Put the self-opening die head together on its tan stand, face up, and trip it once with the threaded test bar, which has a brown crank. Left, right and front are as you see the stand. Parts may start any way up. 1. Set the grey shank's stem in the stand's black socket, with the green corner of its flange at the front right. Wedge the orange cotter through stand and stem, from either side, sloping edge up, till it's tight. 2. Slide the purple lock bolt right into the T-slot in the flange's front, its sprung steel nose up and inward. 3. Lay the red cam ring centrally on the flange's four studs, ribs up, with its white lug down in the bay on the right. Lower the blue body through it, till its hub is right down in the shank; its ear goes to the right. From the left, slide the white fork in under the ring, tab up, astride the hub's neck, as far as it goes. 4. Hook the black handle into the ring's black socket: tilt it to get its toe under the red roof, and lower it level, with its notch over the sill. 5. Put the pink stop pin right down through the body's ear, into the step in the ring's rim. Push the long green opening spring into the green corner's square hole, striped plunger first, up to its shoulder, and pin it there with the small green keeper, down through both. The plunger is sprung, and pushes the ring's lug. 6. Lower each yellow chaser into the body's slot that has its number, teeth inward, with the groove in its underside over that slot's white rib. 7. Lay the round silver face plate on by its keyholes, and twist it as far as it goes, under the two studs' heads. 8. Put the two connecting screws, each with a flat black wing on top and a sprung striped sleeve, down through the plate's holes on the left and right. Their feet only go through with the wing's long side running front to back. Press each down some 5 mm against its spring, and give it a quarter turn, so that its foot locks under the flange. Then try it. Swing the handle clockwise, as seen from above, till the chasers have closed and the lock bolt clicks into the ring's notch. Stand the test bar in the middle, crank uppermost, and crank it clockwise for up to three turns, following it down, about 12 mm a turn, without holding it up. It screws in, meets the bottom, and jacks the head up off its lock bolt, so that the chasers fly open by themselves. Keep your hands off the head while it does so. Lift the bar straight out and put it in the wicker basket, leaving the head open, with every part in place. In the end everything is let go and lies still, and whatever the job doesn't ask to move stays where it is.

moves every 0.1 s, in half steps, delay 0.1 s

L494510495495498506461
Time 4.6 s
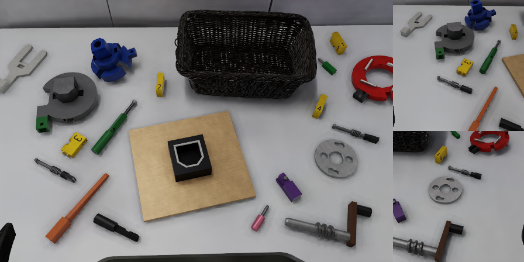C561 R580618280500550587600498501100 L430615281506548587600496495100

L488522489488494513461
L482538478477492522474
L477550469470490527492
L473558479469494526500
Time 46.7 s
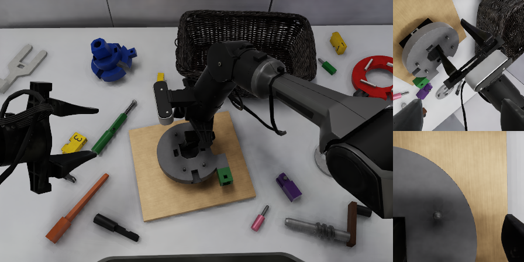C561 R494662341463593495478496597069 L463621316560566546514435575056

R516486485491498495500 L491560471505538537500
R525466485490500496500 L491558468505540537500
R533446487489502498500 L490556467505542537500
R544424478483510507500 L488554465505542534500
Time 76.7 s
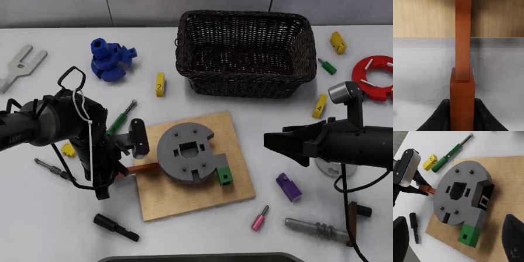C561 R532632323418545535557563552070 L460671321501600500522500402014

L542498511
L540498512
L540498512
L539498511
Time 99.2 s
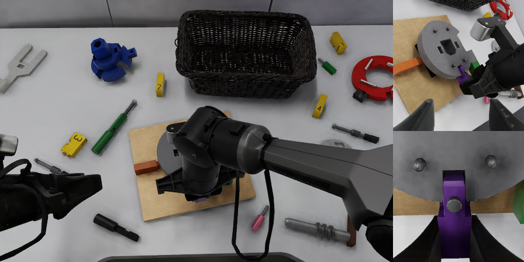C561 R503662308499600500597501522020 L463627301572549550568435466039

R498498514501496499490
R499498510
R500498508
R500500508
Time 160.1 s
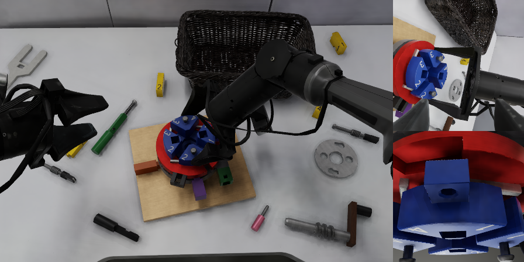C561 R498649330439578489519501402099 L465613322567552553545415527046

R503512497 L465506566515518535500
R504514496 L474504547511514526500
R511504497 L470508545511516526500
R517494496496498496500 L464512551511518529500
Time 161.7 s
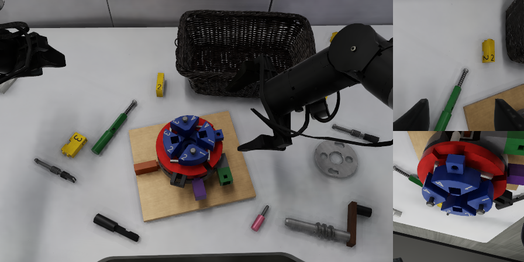C561 R519629329439578511517526405099 L436628356543579544589455494046

R567478482531500490500 L431536540501520528500
R547488486521500492500 L452524527501516520500
R543492488518500492500 L452524524501516520500
R542494487517502491500 L445528525500516521500
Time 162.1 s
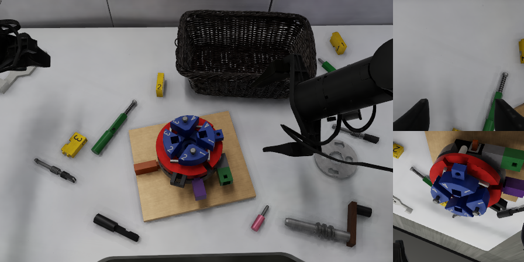C561 R527625327441577522517538409099 L427634362537584540593466486046

R544494484519502491500 L432536530498518526500
R535496488514500491500 L446526521498514520500
R531498490512500492500 L446528518497514519500
R528500490511500491500 L440530519495516520500
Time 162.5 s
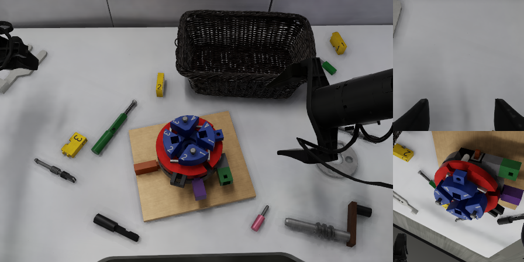C561 R532623325443577529516545412099 L418640366530588537595477479046

R529502489511500491500 L430538521496518523500
R524502492510500492500 L445528513497514519500
R518504495505500494500 L444530511495514517500
R513506498503500494500 L438532512495516517500
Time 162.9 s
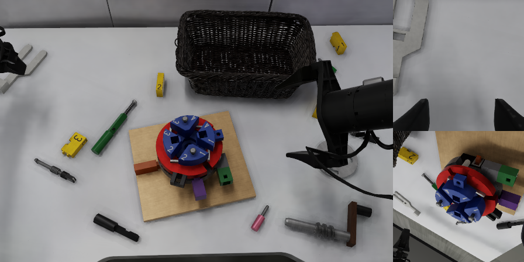C561 R535622323444576533517549414099 L408647369523592532595486472046

R508508500 L431536513495518520500
R507508498 L451524507495512514500
R507506498 L459520504496512513500
R507508498 L463516502496510510500
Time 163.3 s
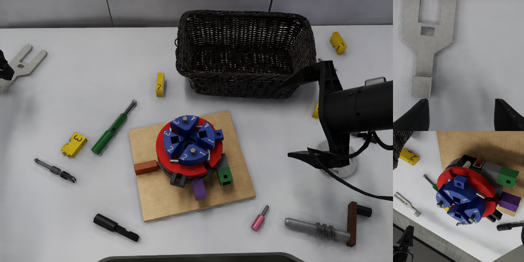C561 R535622324444576533517549415099 L399653371518594528594493466046

R507506498 L462516503496510510500
R507506498 L463514502496508510500
R507506498 L473508500496506507500
R506506497 L479504500497506506500
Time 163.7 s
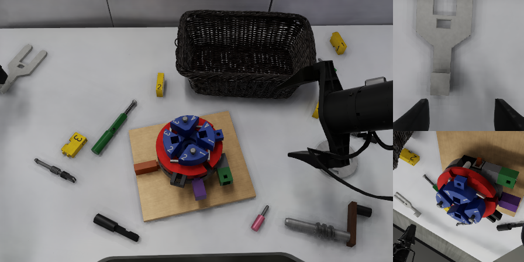C561 R535622324444576533517549415099 L394657372514596526592497462046

R506508497 L482504500497506506500
R506506497 L482504500497506506500
R504506498 L480504498497506506500
R504504498 L480504498499504504500
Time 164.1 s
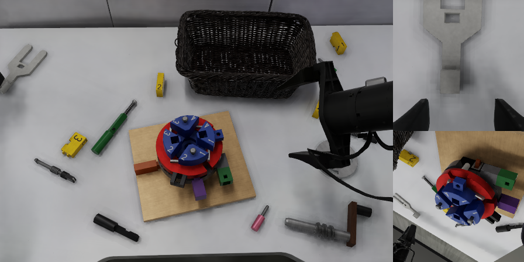C561 R536623324445577533517549415099 L392659372512596525591499460046

R504504498 L480502498499504504500
R504504498 L487498499
R504504498 L492494500
R504504498 L496492499
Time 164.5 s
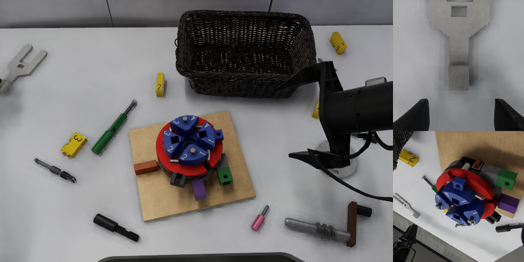C561 R536623324445577533517549415099 L390660372511596524591500459046

R503504497 L496492499
R501504499 L496494499
L496492499
L497494497
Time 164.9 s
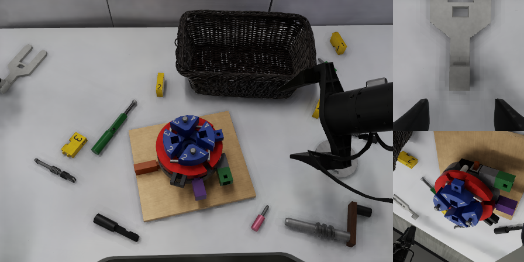C561 R536623323446577533518549415099 L390660372511596524591500458046

L497494497
L497494497
L497494497
L497494497
L497494497
L497494497
L497514506500500500491
L499532513500500500491
L501532511500500500494
L501532514
L501526517
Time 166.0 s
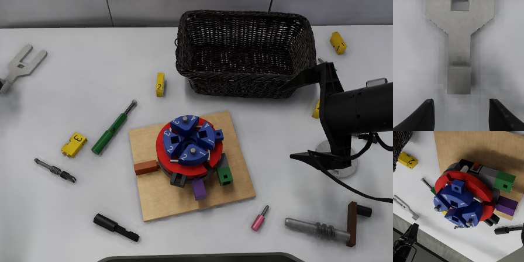C561 R536623323446577533518549415099 L390665372512597522591498459038

L504524517
L504520514503500503500
L506516514
L505514512
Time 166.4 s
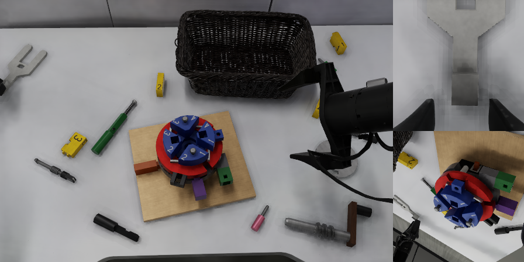C561 R536623323446577533518549415099 L390669374511597523591499459038

L506516511
L505516510
L505516510
L503510508
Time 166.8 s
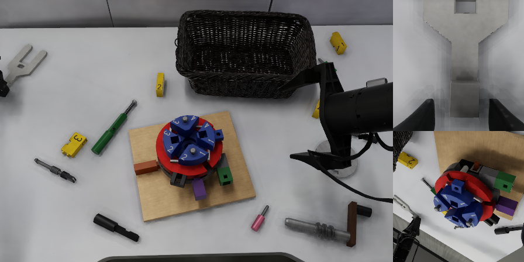C561 R536623323446577533518549415099 L390672374511597522591499459038

L503504508
L502500507
L503498506
L502496507
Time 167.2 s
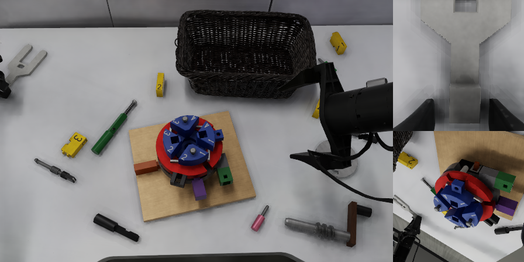C561 R536623323446577533518549415099 L390673375511597522591500459038

L503496506
L503498506
L503496506
L503496506
L503498506
L503498506
L503496506
L503496506
L503498506
L503496506503500500462
L503496506503500500462
L503498506503500500476
L503498506503500500481
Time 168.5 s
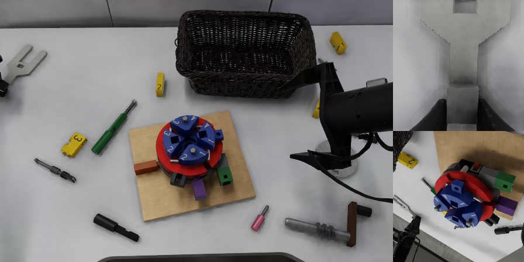C561 R536623323446577533518549415099 L390673375511597522591500459020

L503498506503500500481
L505496507503500500481
L506484505
L504470504
L515448498501504499490
L526424492501510499490
L548422479503520497490
L566434471504530498490
